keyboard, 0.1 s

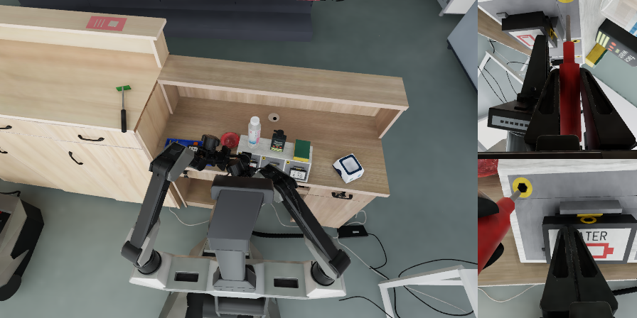R 26 1042 599, 13 52 84, 98 6 -18, 0. L -16 988 597, 77 55 32, 30 -76 57, 16. Camera 1104, -1 86 51, 100 1 0

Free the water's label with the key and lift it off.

R> a1 r4 s4 L> x16
